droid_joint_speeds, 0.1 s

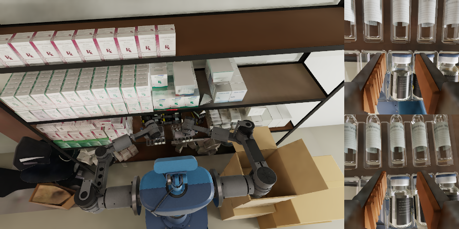R joints -8 91 -66 59 78 66, 453 -95 67, 43 -1 -90, 6 -100 4, 25. L joints 4 92 -65 -76 82 -70, 455 112 67, 20 -3 -98, 5 -100 4, 24. Camera -175 25 1278, 56 -4 -83, -9 -100 -1

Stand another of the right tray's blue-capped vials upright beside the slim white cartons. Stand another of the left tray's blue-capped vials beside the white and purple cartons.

[-0.02, -0.04, -0.02, 0.03, -0.05, -0.01, 0.66, 0.01, 0.01, 0.01, -0.02, 0.00, 0.00, 0.66]
